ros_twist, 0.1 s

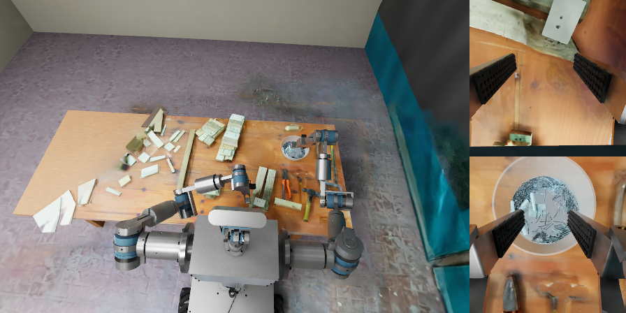R 693 -354 101, 41 1 -91, 4 -100 0, 56. L 366 -62 72, 5 -18 -98, -99 -10 -3, 73. Camera -159 -1 1385, 51 2 -86, 6 -100 1

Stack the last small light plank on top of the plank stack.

right_twist: {linear: {x: 0.000, y: 0.000, z: 0.000}, angular: {x: 0.00, y: 0.00, z: 0.00}}
right_gripper: {position: 0.057}
left_twist: {linear: {x: -0.038, y: -0.084, z: -0.012}, angular: {x: -0.12, y: 0.11, z: -0.67}}
left_gripper: {position: 0.074}
